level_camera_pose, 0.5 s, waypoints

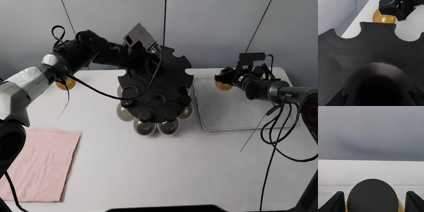R 293 586 547, -5 56 82, 100 -1 7, 54. L 0 436 438, 72 58 39, 48 -1 -88, 38. Camera 687, 2 84 55, 100 -2 0
R573647387495556582600499507054 L500609360572558539548499412038

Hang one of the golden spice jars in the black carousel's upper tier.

R573642387495556583600499507031 L500609360572558538548499412036
